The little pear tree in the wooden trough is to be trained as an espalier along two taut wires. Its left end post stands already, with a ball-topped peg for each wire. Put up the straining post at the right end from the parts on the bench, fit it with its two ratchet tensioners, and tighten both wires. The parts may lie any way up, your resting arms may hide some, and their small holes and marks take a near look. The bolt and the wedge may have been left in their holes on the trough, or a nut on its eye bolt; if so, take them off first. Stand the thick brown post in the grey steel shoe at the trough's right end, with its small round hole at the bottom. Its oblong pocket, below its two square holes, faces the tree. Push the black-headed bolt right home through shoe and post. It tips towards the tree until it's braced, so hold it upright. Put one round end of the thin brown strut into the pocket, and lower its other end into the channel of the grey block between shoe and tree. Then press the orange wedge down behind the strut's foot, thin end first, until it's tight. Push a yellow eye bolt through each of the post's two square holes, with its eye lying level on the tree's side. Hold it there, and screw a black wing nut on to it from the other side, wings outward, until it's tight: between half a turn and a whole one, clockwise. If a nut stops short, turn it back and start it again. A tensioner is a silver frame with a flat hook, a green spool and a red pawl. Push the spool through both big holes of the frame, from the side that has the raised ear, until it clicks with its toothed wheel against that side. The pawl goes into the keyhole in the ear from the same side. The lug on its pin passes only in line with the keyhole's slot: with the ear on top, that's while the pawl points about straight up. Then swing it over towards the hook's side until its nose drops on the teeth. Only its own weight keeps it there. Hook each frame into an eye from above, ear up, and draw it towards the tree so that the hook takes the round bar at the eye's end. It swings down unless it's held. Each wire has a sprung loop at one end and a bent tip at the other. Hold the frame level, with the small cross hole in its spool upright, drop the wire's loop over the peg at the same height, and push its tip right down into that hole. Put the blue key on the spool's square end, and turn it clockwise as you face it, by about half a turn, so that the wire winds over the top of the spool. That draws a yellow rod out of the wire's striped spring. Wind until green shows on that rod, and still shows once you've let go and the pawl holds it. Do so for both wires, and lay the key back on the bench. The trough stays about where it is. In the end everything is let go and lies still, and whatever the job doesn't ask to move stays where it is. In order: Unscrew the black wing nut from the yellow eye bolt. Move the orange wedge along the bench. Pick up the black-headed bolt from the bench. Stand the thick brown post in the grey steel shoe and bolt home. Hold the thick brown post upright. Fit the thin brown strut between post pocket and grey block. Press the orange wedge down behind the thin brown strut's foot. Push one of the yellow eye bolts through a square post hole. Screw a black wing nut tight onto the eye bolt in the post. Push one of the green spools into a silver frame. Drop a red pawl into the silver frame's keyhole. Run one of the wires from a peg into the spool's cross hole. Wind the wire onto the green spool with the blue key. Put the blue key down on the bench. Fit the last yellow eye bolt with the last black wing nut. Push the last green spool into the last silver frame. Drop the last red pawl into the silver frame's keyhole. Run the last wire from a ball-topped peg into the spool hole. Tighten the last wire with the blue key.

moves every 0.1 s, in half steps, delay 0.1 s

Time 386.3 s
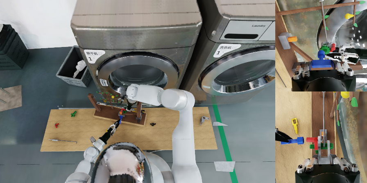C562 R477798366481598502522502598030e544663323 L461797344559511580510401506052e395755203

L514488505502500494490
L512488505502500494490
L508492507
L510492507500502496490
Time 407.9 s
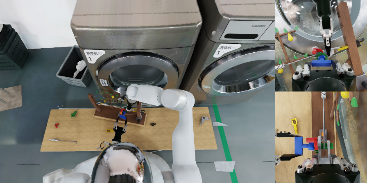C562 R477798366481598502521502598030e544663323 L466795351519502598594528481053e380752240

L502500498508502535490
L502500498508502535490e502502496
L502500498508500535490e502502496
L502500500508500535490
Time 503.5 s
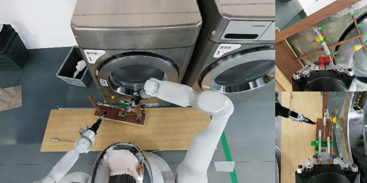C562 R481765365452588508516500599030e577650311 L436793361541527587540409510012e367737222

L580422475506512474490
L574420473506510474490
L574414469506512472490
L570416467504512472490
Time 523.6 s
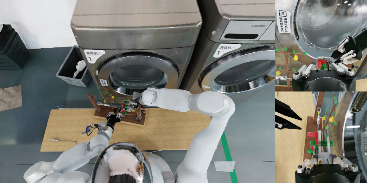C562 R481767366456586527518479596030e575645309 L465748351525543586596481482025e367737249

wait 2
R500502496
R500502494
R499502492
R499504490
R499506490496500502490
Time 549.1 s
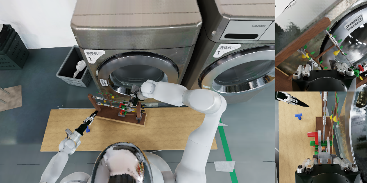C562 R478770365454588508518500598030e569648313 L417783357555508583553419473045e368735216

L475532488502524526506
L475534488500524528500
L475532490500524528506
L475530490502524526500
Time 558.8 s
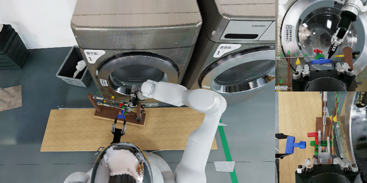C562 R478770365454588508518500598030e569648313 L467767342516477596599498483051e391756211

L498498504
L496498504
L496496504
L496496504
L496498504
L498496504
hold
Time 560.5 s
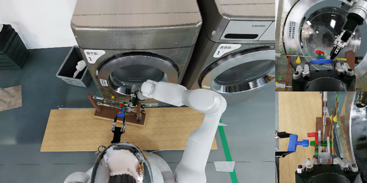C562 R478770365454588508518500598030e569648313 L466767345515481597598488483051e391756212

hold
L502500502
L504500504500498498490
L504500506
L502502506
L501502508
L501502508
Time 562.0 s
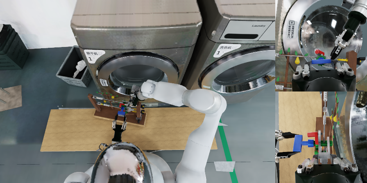C562 R478770365454588508518500598030e569648313 L467767349514481597598488483051e393758215

L500502506
L502502506
L501500508
L501500508
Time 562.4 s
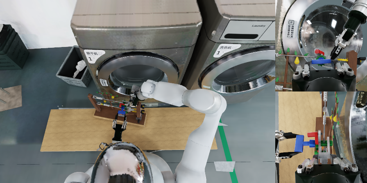C562 R478770365454588509518500598030e569648313 L467767350514481597598487483051e395759214

L502500504
R498500496
R498500496
R498500496
R498500496
R498500496
R498500496 L500500500
R498500496
R498500496
R498500496
R498500496 L498500496
R498500496 L495500492
R498500496 L495498492501498516490
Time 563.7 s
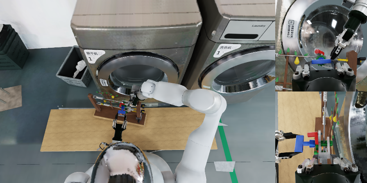C562 R478770365454588508518500598030e569648313 L467767350514481597598487483051e394759214

L496498496504500530490
L496498500508500535490
L496498500508500537490
L496498500506500536490
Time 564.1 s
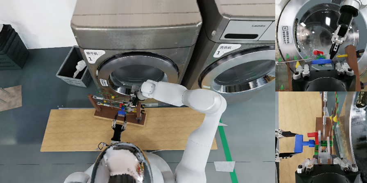C562 R478770365454588508518500598030e569648313 L467767349519481596598510483051e392757214

L496498500508500535490
L496498500508500535490
L496498502508500535490
L496496500506500534490e484488499
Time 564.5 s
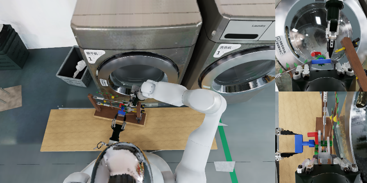C562 R478770365454588508518500598030e569648313 L467767349524482595592537484051e388755216

L496496500506500536490e484488497
L496496500508502535490
L496496500508502535490
L496496502508500537490
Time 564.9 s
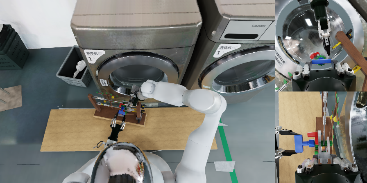C562 R478770365454588508518500598030e569648313 L467767349531486594576563485051e383752217

L496496502508500535490
L496496502508500535490
L496496502508500537490
L496494502508500537490
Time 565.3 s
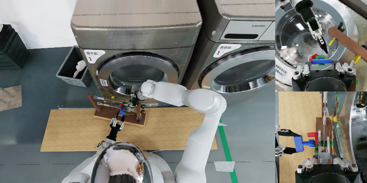C562 R478770365454588508518500598030e569648313 L467768349535490593556582488051e378749219

L496494500508500535490
L496494500508500535490
L498494502508500537490
L498494502508502537490
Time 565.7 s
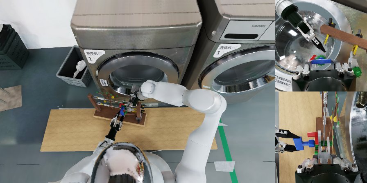C562 R478770365454588508518500598030e569648313 L467768349537495593531595492051e374745222

L498494502508502535490e486486505
L498494502508500535490e490490501
L496494500508500535490
L498492500508500535490
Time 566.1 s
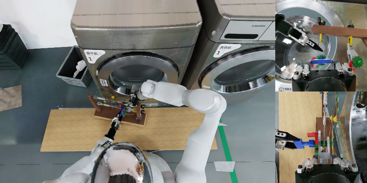C562 R478770365454588508518500598030e569648313 L467768349539501592508600496051e371743224

L498492502508500535490
L498492502508502537490e498496496
L500492502508502537490e505502488
L498492502508500533490
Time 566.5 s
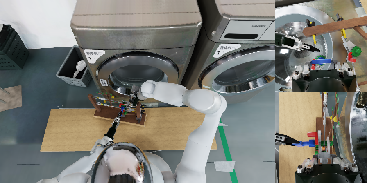C562 R478770365454588508518500598030e569648313 L467768349539508592477597501051e369740226

L500492500508500535490
L500492500508500537490e504504494
L500492502508502535490e511512485
L500492502508502533490
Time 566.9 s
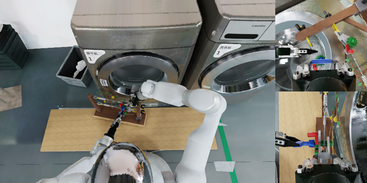C562 R478770365454588508518500598030e569648313 L466768349537513592454589505051e369740226

L500492500508502535490
L502492500510502535490
L502492500510502535490e512512495
L502492502508502535490e515516493
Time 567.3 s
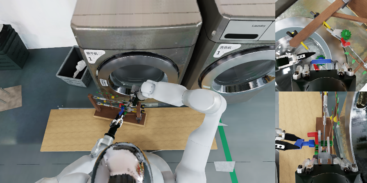C562 R478770365454588508518500598030e569648313 L466768349533518592430570511051e370741227

L502492500508500533490
L502492500508500535490
L502492500508502535490
L504492500508502535490
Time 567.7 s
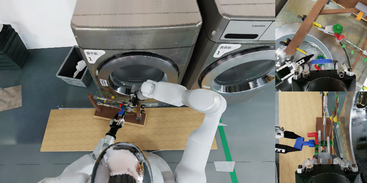C562 R478770365454588508518500598030e569648313 L466768349529522593416552514051e371743227

L504492500508502535490
L504492500508502535490
L504492500508502535490
L504492500505500518490
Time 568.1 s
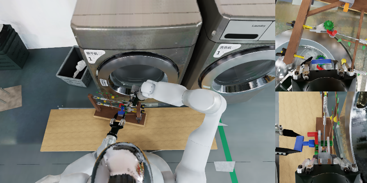C562 R478770365454588508518500598030e569648313 L465768349524525594405526517051e372745231

L504492500
L504494500
L504494500
L504494500
L504494500
L502494500
L502494500
L502494500499502488490
L502494500498500476490
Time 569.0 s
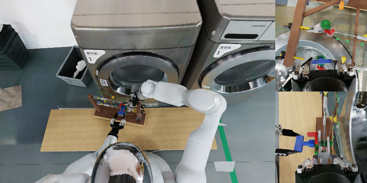C562 R478770365454588508518500598030e569648313 L466768349523525594405525517051e373745231

L500496500496500472490
L500496502496500472490
L498498502496500472490
L498498500496500472490
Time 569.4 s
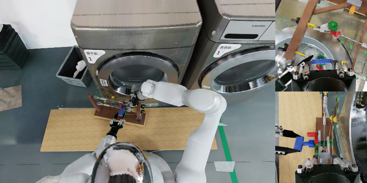C562 R478770365454588508518500598030e569648313 L466768349528523593412545515051e371744229

L498498500496498472490
L498498502496498472490
L500500500500500500490
L500500500500500500490
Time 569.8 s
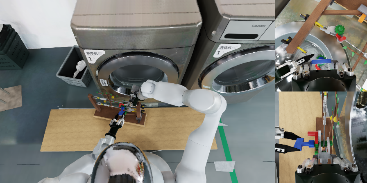C562 R478770365454588508518500598030e569648313 L466768349530521593418556514052e371743227

L502500500499500492490
hold
hold
hold
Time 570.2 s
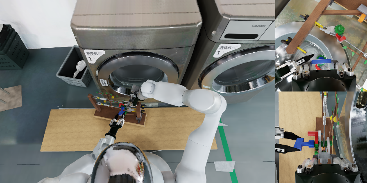C562 R478770365454588508518500598030e569648313 L466768349530521593420558513052e371743227

L498504496500500504490
L496508494501500508490
L497512488499500508490
L499514484498502504490
L501514486496504498490
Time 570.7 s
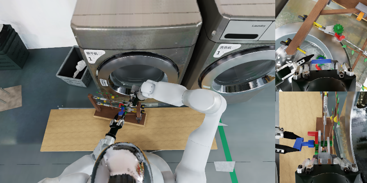C562 R478770365454588508518500598030e569648313 L466768348530521593418555514052e370742226

L501514486496506494490
L499512482498504494490
L499512478498502496490
R502500506 L501514482
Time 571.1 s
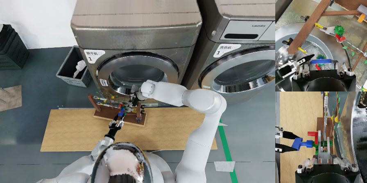C562 R478770364453588507517501599030e569648313 L465769346533519593421558516052e368740225

R503500510 L507514480496504500490
R503500510 L511516479496506500490
R503500512 L511516481494504500490
R505500512 L511516483494502500490e505504486
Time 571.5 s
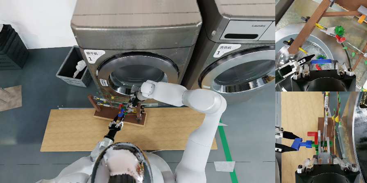C562 R478770363453588507517502599030e569648313 L465769345534518592421558517052e368739225

R505500512 L511516483e505504486
R503500512 L511516485496504498490
L498516496
L492520497496498504490
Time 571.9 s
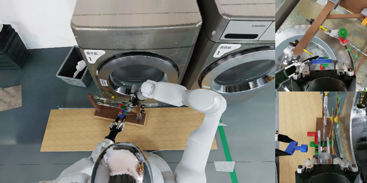C562 R478770365454588508518500598030e569648313 L468768343536518591422560519052e368739223

L496514498
L500506498
hold
hold
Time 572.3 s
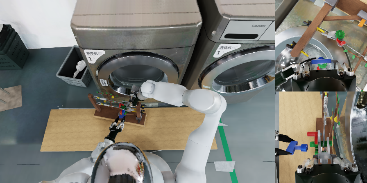C562 R478770365454588508518500598030e569648313 L467771343535520591421559517052e368739223

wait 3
R502500500500500500516
R502500500500500500516
R502500500500500500514
R504504498
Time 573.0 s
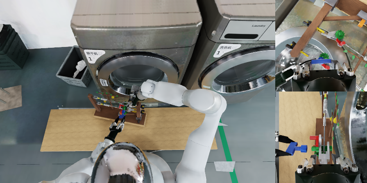C562 R477769365453588508518500598044e569648313 L467771343535520591421559517052e368739223

R504504498
R504504498
R504504498
R502504498
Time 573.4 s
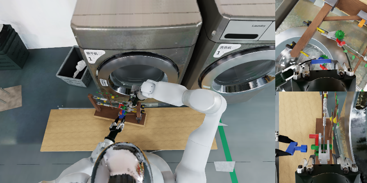C562 R478769365453588508518500598045e570648313 L467771343535520591421559517052e368739223

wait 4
R510482499 L490518495500502504490
R520464497 L479538491501506510490
R524452494 L469554488501508514490
R527456486 L465560488501508516490
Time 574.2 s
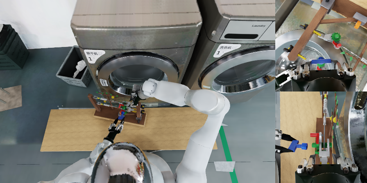C562 R481764364453588508518500598045e573645310 L464777341537522590419555521052e366736222

R528462474 L463562487503508516490e491482485
R528466464 L463564487503508518490e495486484
R522472465 L465554490501506514490
R518478467e514470471 L467552490503506514490
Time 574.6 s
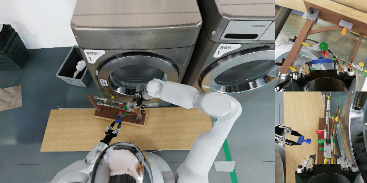C562 R486758359453588508518500598045e578640304 L458788339540524588415546526052e364732221

R518482467e512470469 L465558490503508516490
R521482463 L461566485501508518490
R512488477 L472538492501504510490e503500484
R505492486 L477540490501506510490e507506480
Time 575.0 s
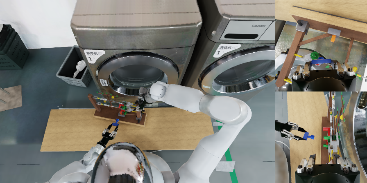C562 R490754352453588508517500598045e581635298 L451799336542528587412536531052e363730220

R507494488 L470550492503508514490
R507490486e497480484 L459564489503508518490
R505494492e489480489 L461562487503508516490
L461564487503508516490
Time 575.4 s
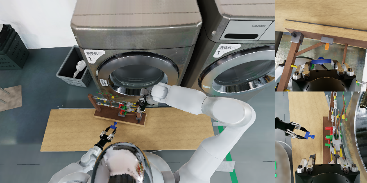C562 R491752350453588508518500598045e582633296 L445810333544530584411525538052e364731218

L465556490503506516490e511512487
L465556490503506516490e515516483
R498498502 L463560489503508516490
L460556491501506514490
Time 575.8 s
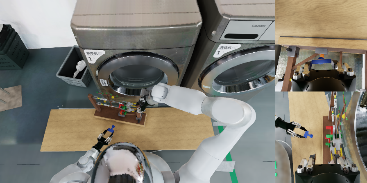C562 R491753349453588508518500598045e581632296 L439821331546533583411515543052e366733217

Re488490497 L466552492501506512490
Re486488497 L474548492503506512490e519522489
L476544494501504510490e521522485
L482526497500502506490
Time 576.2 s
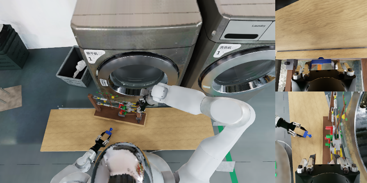C562 R491753350453588508518500598045e580631295 L433832329546536581412506548052e368737216

L486522499
L490522499502502504490
L492520499
L494516502e517516489
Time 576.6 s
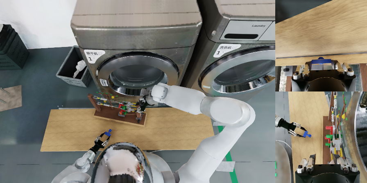C562 R491753350453588508518500598045e580631296 L430837328546538580412504548052e371739216

L498510502e517514487
L494510502
L496510502
L500510504
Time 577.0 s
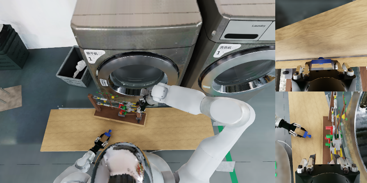C562 R491753350453588508518500598045e580631295 L430839328546538580413504548052e373741214

L500508504
L500508502
Re492494497 Le511508491
Re492494497 Le509506491
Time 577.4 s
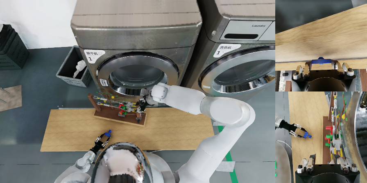C562 R491752350453588508518500598045e580630295 L430841328546538580413503548052e374743215

L498498502
hold
hold
hold
L500498502500502502514
